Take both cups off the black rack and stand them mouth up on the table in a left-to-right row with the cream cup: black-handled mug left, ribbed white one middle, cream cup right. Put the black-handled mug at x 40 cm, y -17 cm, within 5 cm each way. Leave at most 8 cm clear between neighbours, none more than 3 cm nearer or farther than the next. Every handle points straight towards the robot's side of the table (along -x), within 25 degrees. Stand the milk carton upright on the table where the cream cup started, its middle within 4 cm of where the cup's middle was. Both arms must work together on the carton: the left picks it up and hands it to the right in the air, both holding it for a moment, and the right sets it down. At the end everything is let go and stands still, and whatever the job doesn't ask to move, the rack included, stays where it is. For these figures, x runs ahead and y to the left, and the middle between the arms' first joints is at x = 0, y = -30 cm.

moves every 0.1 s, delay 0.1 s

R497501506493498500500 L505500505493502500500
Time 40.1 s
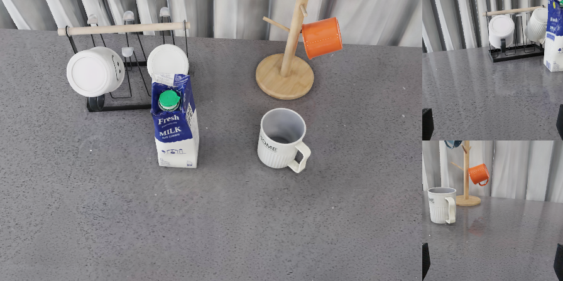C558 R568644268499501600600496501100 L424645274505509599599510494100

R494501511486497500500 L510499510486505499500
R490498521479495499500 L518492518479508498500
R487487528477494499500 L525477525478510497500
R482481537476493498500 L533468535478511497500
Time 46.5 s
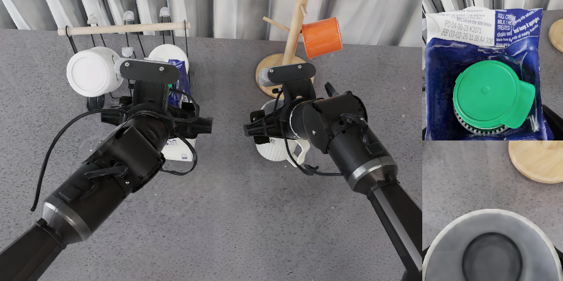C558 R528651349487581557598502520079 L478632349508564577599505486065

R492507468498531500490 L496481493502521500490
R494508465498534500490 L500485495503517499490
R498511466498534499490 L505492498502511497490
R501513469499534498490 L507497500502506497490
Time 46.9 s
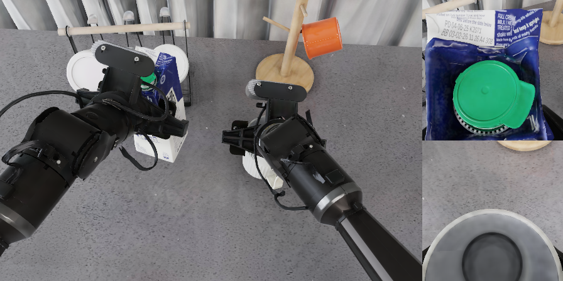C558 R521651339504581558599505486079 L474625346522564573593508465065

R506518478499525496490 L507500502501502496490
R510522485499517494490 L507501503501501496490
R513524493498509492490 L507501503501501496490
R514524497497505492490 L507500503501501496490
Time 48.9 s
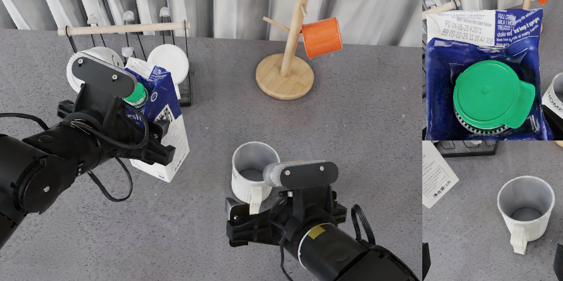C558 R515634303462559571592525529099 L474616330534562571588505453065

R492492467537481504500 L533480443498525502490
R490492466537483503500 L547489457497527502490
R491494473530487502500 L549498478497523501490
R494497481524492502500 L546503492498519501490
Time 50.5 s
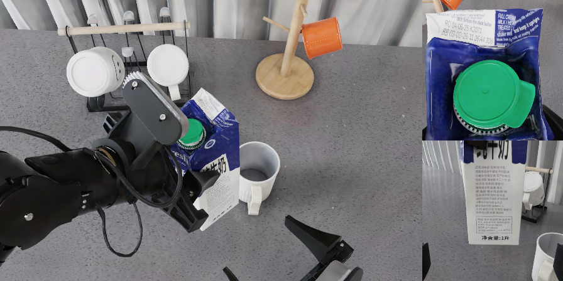C558 R513629288437513577577502563099 L494608311558563552563505423065

hold
R492499511499501499500
R484499522498501498500
R475498533497501497500
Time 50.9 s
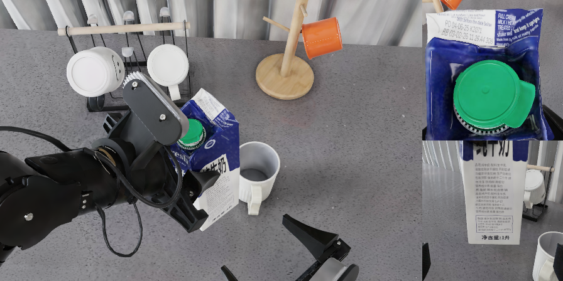C558 R511630290437514576577502563099 L494608311558563552563505423065

R470498537496501497500
R472500536496501497500
R474501532496500497500
R479500525497500497500
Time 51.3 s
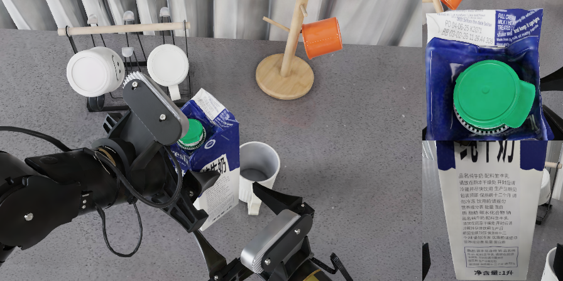C558 R502632302438520576578502563099 L494608311558563552563505423065

R482498521
R489495513499500499460
R494493508500500500460
R498490502500500500460
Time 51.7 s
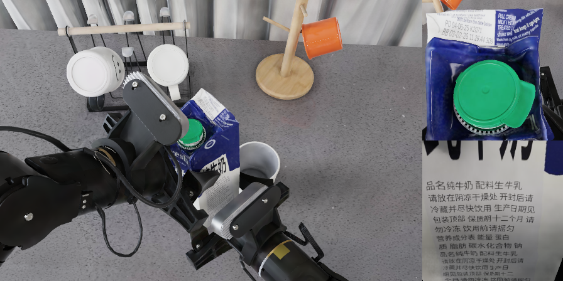C558 R496635309439524575578502563076 L494608311558563552563505423065

R500489500501500501460
R501489500501500501460
R501489499501500501460
R501489499501500501460
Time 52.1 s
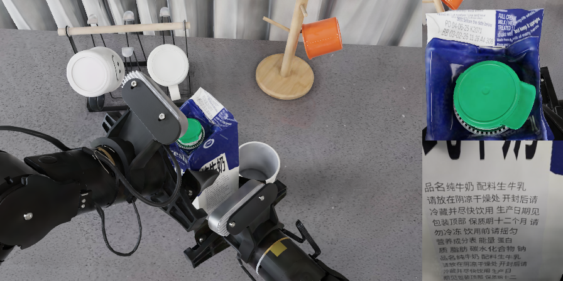C558 R496635310439525575578502563067 L493608311557563552564506423065

R501489499
R501490499
R501490499
R501491499
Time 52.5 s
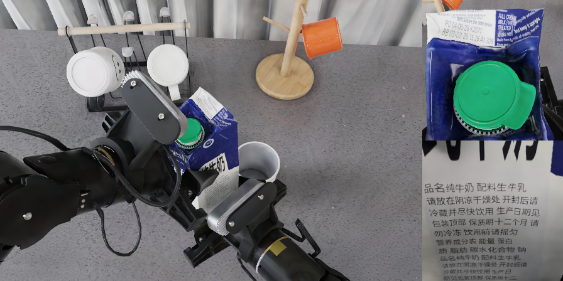C558 R496634310439525575578502563067 L493608311557563552564506423065

R501492500
R501493500 L501502500
R501494500
R500494501 L500501500500501500524
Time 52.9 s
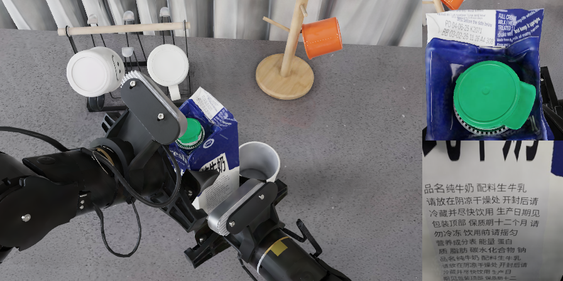C558 R496634309439526575578502563067 L493607311558563552564505423065

R500494501 L499500499500501500524
R500495500 L492493494500500500519
L484487490
R500505499 L472479487501498500500
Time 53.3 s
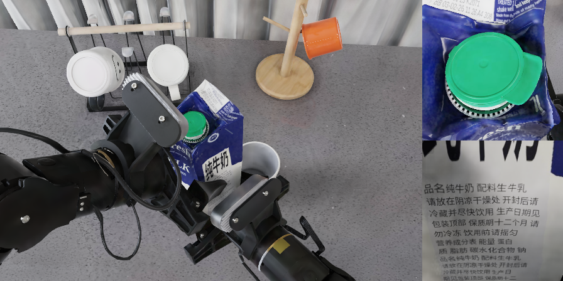C558 R496631310439523576578503563067 L494607309559563551563504422087

R500506499 L462476488502496500500
R502504504500501499490 L456489506503490500512
R504502509 L454503524503485499512
R514496525501504501490 L453521545503480499506
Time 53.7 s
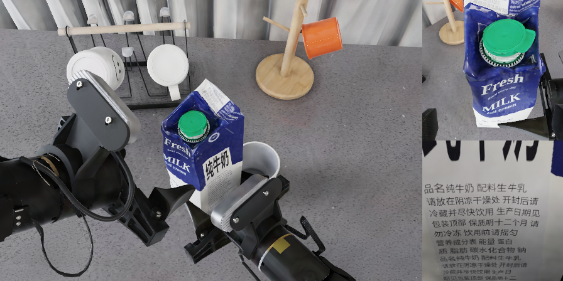C558 R496631310439522576578503562067 L483601306556562554567505426095

R522490540503507503490 L452530559505476498500
R533484554504508504490 L450533566507474498500
R540482560504508504490 L449537570507473498500
R548486560502507502490 L447537571506473499500
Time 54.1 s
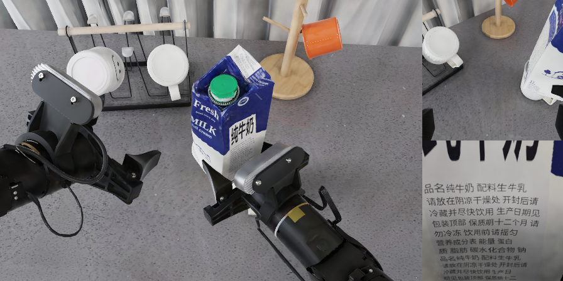C558 R505627324445518582583503556067 L469611322543559568583505444098

R552491558501506501490 L446536570507473499500
R557500551498505498490 L447533566507473499500
R560507546496505497490 L448530563508474499500
R554519536493503496490 L453524556508478500500
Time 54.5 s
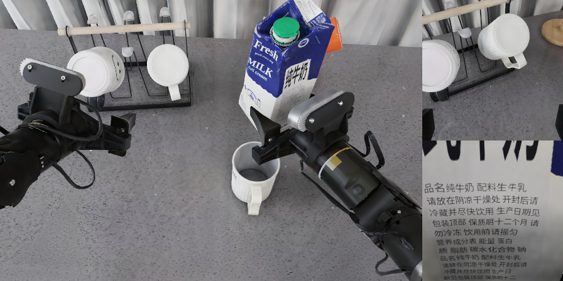C558 R524624343450516585587502550067 L455626344522557579596504471098

R547529529492500496490 L458518550508482500500
R529542519494495497490 L467506539509487500500
R515549512496490498490 L474496531509490501500
R504553508499487499490 L483488519508495502500
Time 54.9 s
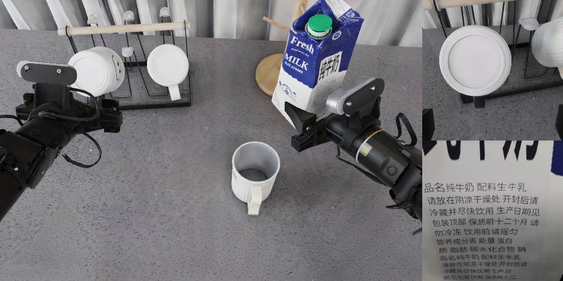C558 R537635351446523581583502555067 L444638358505556583600503492098

R500555506500486499490 L488483511507498502500
R499552505501486499490 L491481506507500503500
R499549505502487500490 L491481505506500503500
R500540505502491500490 L491482504506500503500
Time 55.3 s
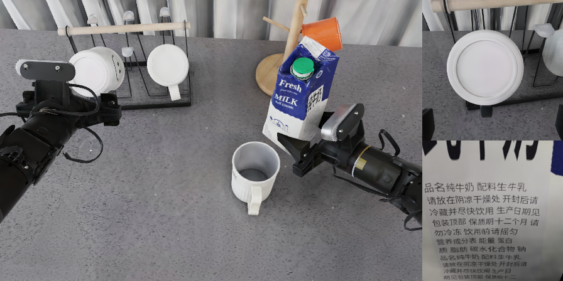C558 R535656351430525567570504572067 L442639360503554584600502495098

R501532505502494500490 L491483504505500503500
R503519506 L493485503504500502500
R504510507502502501490 L495488502503500502500
R505502507502504501490 L498492500
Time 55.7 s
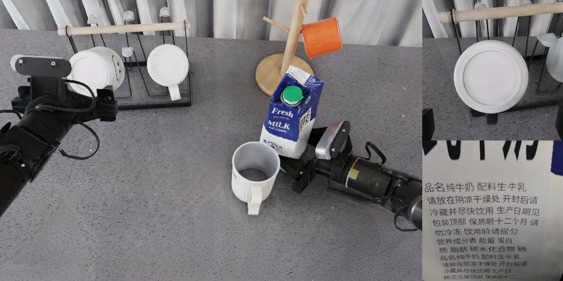C558 R534669350422525558561504579067 L441637362502551586600504495098

R506497508502505501490 L499495499
R506495508501506501490 L500497499
R507495508501506501490
R507495508501506501490
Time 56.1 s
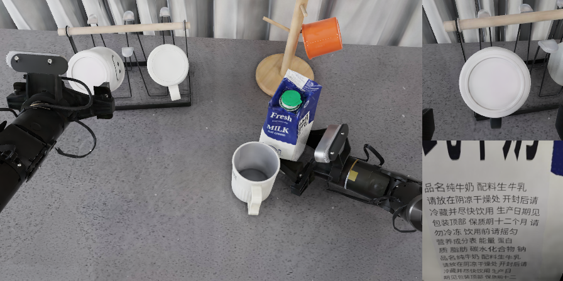C558 R533670350422525557559503580067 L440635362502550587600505495098

R507496508500506501490
R506497507500505501490
R505498505500504500490
R503499503
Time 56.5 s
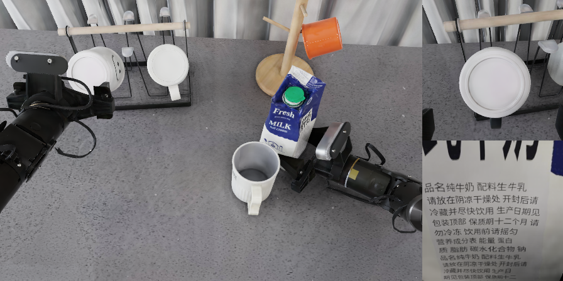C558 R534669351423523560562503578067 L440635362502550587600505495098

hold
hold
hold
hold
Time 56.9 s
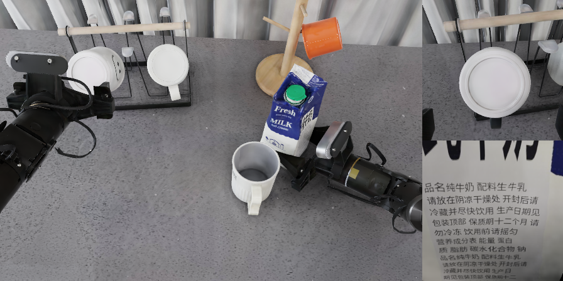C558 R535669352425524561564503577067 L440635362502550587600505495098

hold
R500498499
hold
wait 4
R500501500500500500522 L501507512
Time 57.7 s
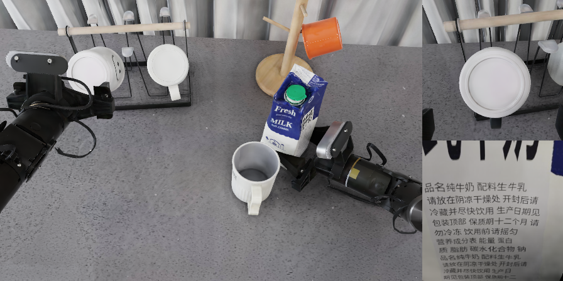C558 R535669352425523561564503577067 L440635362502550587600505495098

R500502500500500500522 L502513524
R505500496499500500518 L502519535501500501500
R511498493 L501524540
R523493483498500498500 L500521538
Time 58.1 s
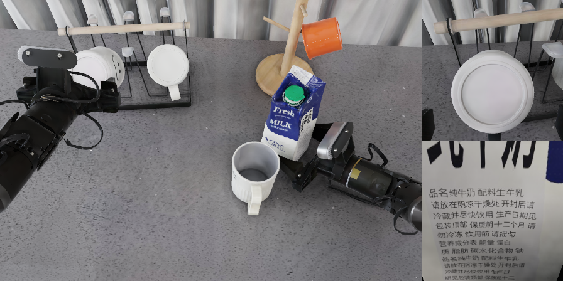C558 R536669351425524562564503577088 L441639369501550587600506495098

R532488474498500497500 L499515535
R529481465497504499512 L499508527
R523477462497508501512 L499504520
R507472460497517503505 L499500511501499499460
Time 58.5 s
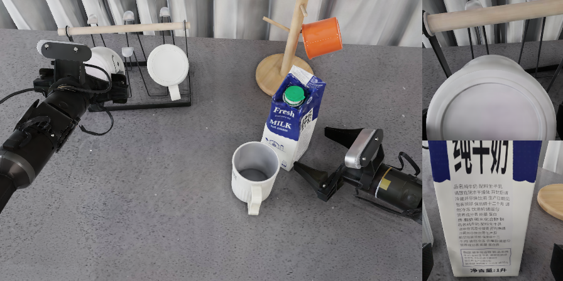C558 R546662343429527565567501574097 L442646380501550587600508494098

R497469462498525505500 L498497506501499499460
R493469464498529506500 L498495503501499498460
R489469464498529507500 L498495502501499498460
R488470465496525510500 L498496502501499499460
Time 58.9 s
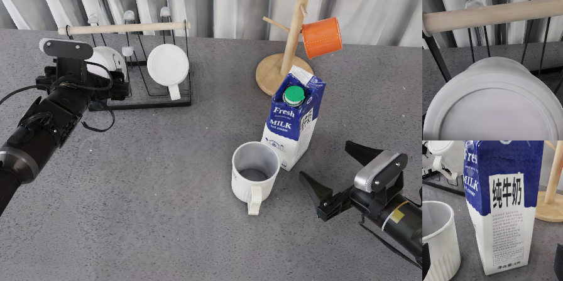C558 R545648329448523582585504553099 L442647381501550587600508494088

R487471465495521512500 L498495502
R482469465490515518500 L498488496
R477468463487510522500 L499480491
R469463461481502528500 L499466479
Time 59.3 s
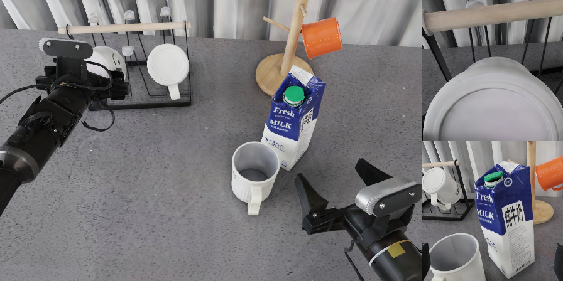C558 R540633315467518593593521529099 L441647381501550586600507495088

R463457460478497531500 L499454469
R460451462475494533500 L501449461500499497490
R460451465472493532500 L505451457499500494490
R460458470470490530500 L514460453494500484490
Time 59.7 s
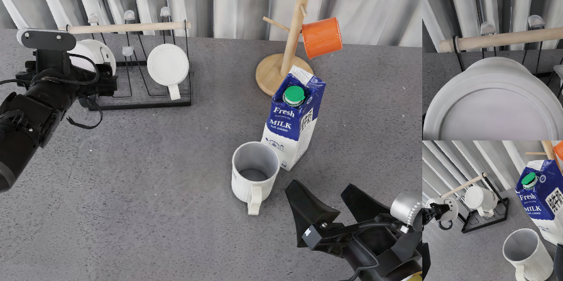C558 R528613299459523588577561519099 L440633372500550586600505497088

R460465475468488528500 L521469452490501476490
R460471481470484526500 L530475448485501466490
R461475485471482525500 L537478444482502459490
R461479492474479524500 L540478442480502454490
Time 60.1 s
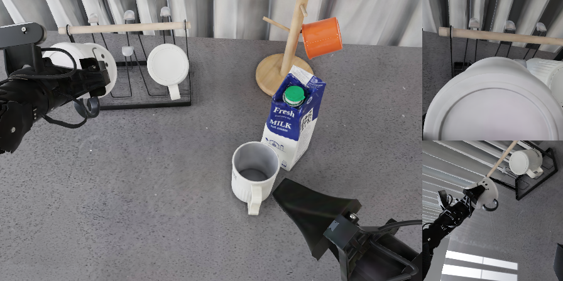C558 R516593286437528573544590504099 L446621355514558580597477499088

R462482495476477523500 L540477441479502452490
R467487500481479519500 L540477441478502451490
R473490503485481516500 L541478441477501450490
R481500508489487509500 L542478441476501449490
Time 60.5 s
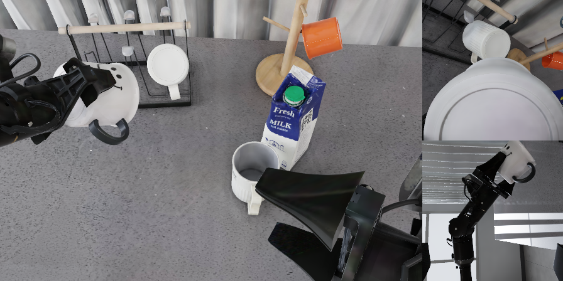C558 R508581279417518552516598491099 L459610334545559567574433509088

R486508510492492503500 L542477442475501449490
R489513512494495499500 L542476443475502448490
R490514512495495498500 L543475443474503447490
R491514512495495498500 L542476445474504448490
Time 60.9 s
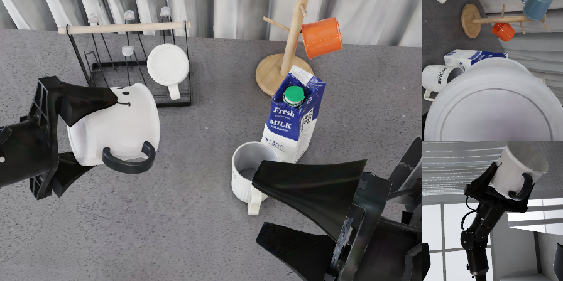C558 R506578279413514547510599489099 L471598313571541557531409527088

R491515512494496498500 L541476447474504449490
R492514511495497498500 L533481459477503456490
R495509507497498499500 L526486470479503463490
R497505503 L518496486484503476490
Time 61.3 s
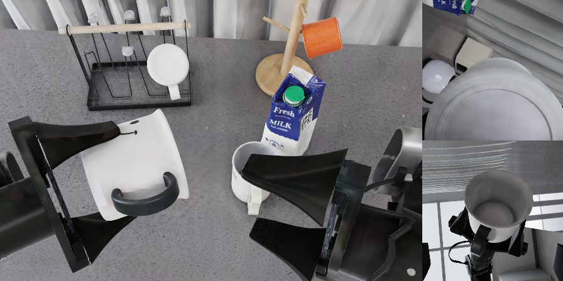C558 R505581282412517544512598486099 L481587295585514551488411544088

R498501499 L513503497487504486490
L510508502490505492490
L511510503491505494490
L511510503491505494490
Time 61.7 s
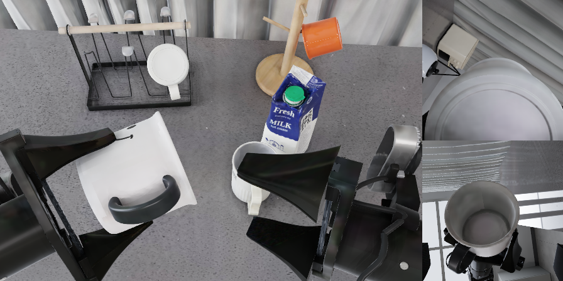C558 R504581282412517543512598485099 L483584292585507552477415548088

L511510503491505494490
L509509503492505495490
L507507502494504497490
L505504499497503498490
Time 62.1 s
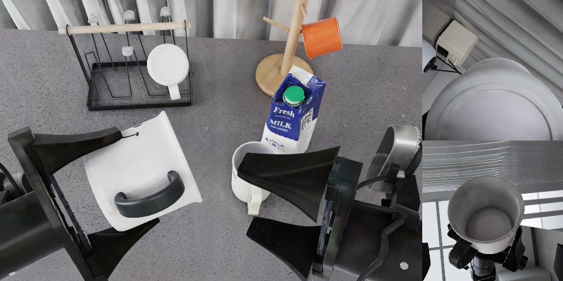C558 R504581282411517543512598485099 L484585293586506550475419553088

L503501498
L502500498
hold
hold
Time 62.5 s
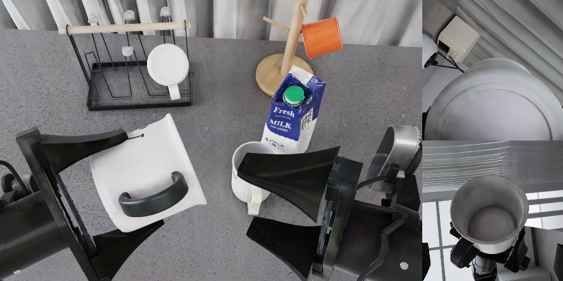C558 R504581282411517543512598485099 L485586293587506548474421556088

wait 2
R489501508499500497500
R478501516498500495500
R468503525498501494500
R465506532498503494500
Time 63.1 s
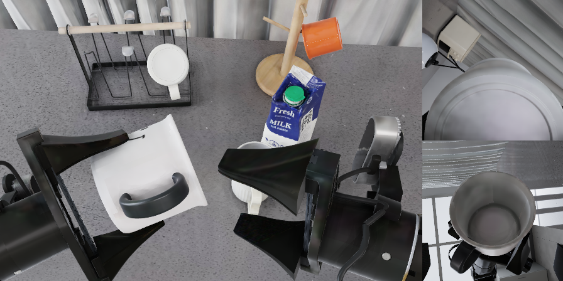C558 R499581284411520540515598485099 L485586293587506548475421555088

R468507530499504496500
R472506527500504498500
R480503521501504499500
R486499516503504500500
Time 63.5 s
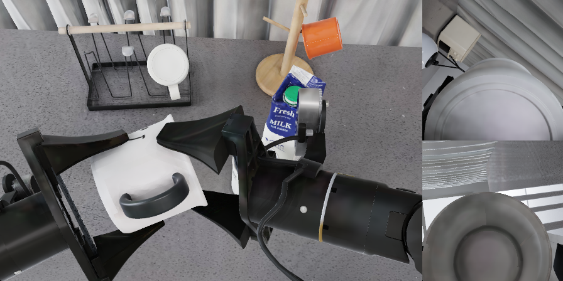C558 R488585292412526539520596481099 L485586293588506548475421555088

R494496511503504500460
R499494508503504500460
R502495505503503500460 L499497500
R503495504503503500460 L500497499
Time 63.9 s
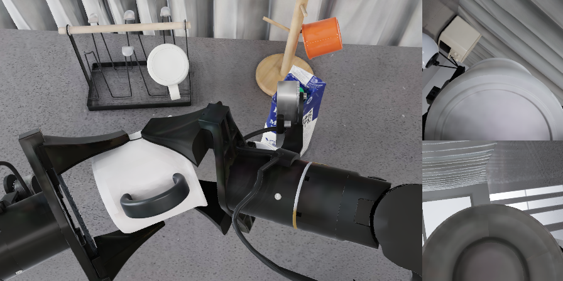C558 R484586295412527540520596480088 L485587293587506548475421556088

R503495504503503500460 L500498499
R503495504503503500490 L500498499
R503495504503503500490 L500498499
R503495504503503500490 L500498499
R502495504503503500490 L500498499
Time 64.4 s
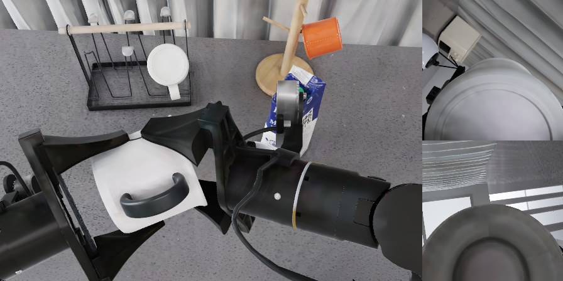C558 R484586295412527540520596481087 L485587293587506548475421556088

R502496503502502500490 L500498499
R503496503
R502497502
R501498501
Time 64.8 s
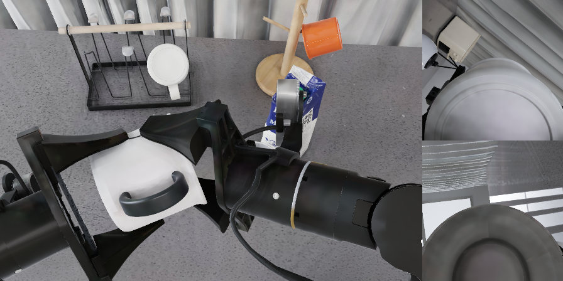C558 R484586295413526541520596481087 L485586293587506549474421555088

R501498501
R501498501
R501498501 L499500498500501500514
L498500498500501500513
L487500493500500501510
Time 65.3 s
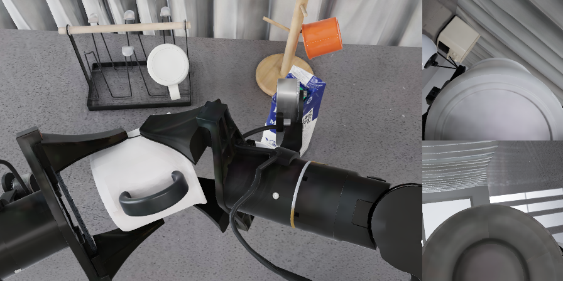C558 R484585295413526542520596482087 L485586293588505548475420555093

R500500498 L475499492500498502500
R499501498 L463502501504495509500
R499502498500499499490 L458508511507493517500
R493512504504498493490 L457512534512490529500
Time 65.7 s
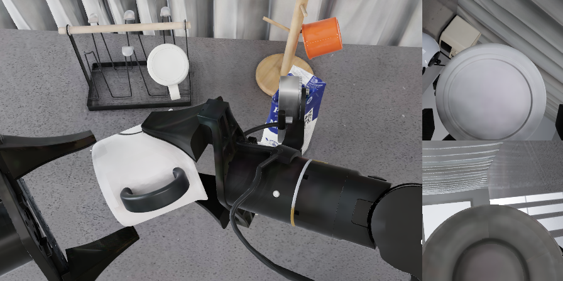C558 R484585296414526543521596483087 L478584290587508548478417552099

R488522510508496487490 L458513551516489538500
R479540521514494476490 L461519568517490544500
R472553527519492467490 L463524577517492547500
R468562531523491461490 L469529580517495549500
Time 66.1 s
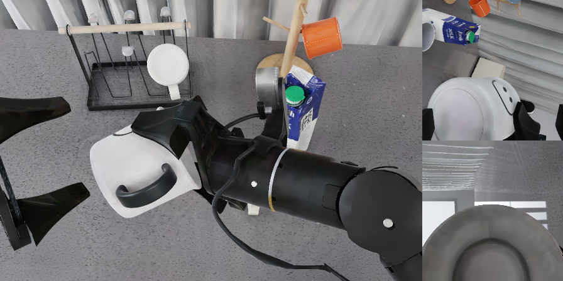C558 R481594302417536544537593494087 L467587303576531557512407534099

R468565532525491458490 L475530580518498550500
R470563533526491458490 L482526565515500541500
R471558535528491458490 L486518552514500531500
R473554536529491459490 L489510542513499524500
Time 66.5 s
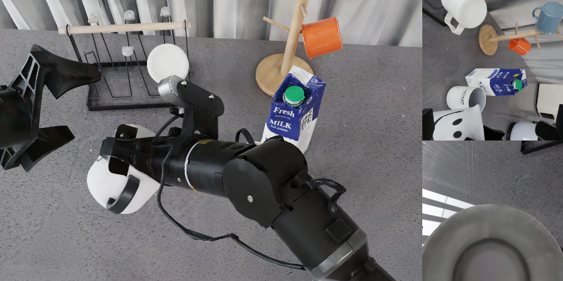C558 R470621314435561546574564520087 L461600325557557559557421521099

R474550536530491460490 L491506539514500522500
R480544532527493465490 L491504539514500522500
R485538529524495470490 L491503539515500522500
R492529521518497481490 L493503539515500522500
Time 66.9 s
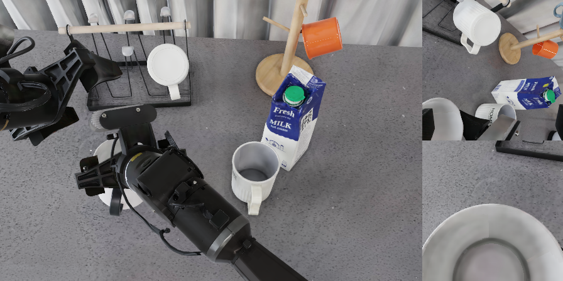C558 R461647325458573554589520542087 L461607334547565559575435512099

R498521516514498489490 L495502538516501522500
R502508511511499496490 L496501538517502522500
R502500508510500500490 L496499538517502522500
R503498504507500500490 L497497537517503521500
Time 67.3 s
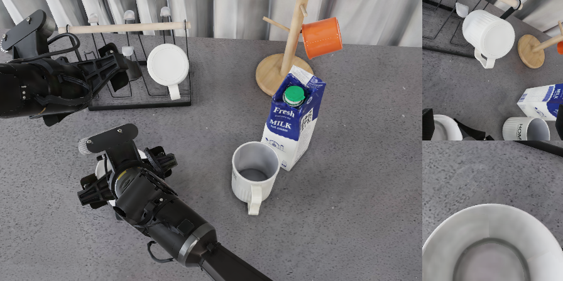C558 R459661330465572560588504547087 L463614344537571560587452504099

R505500501505501499490 L497495536518503520500
R506500499503501498490 L498494535518503520500
R507500498502502497490 L499492535518503520500
R508499497501502497514 L499489532518503519500
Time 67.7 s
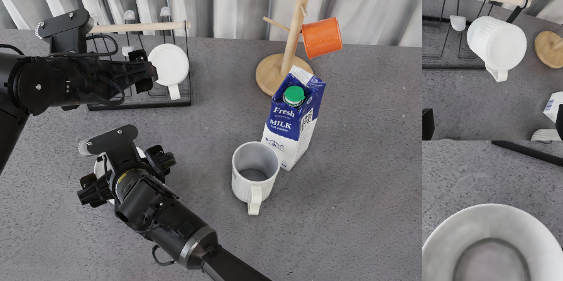C558 R459661332463569562588504548087 L466622352527574561595469495099

R508498496501502497513 L498487530518503517500
R512490489501502497511 L497483526518503515500
R515474483503501498500 L496479524518503513500
R520453473504500499500 L496477522518502512500
